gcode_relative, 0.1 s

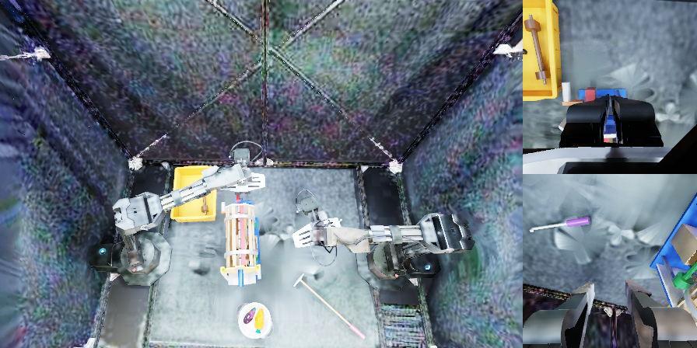R 54 -154 240, 33 11 -94, -35 94 -1, 30. L 203 74 237, 21 1 -98, 6 -100 1, 0. Camera -225 -6 1236, 45 2 -89, 2 -100 -1

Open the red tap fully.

T1 G91 G1 X0.0 Y0.0 Z0.0 A0.0 B0.0 C0.0 S30.3
